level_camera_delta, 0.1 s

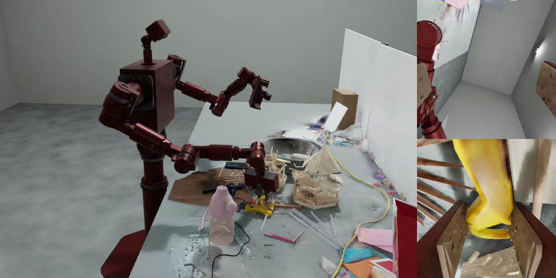R 248 852 1578, 17 94 29, -87 0 50, 27. L 234 430 1692, -1 8 -100, 30 -95 -8, 74. Base. Head 1 55. Camera 868, 0 34 94, 100 0 0

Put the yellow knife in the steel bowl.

R500495508500500500493 L500500500500500500500
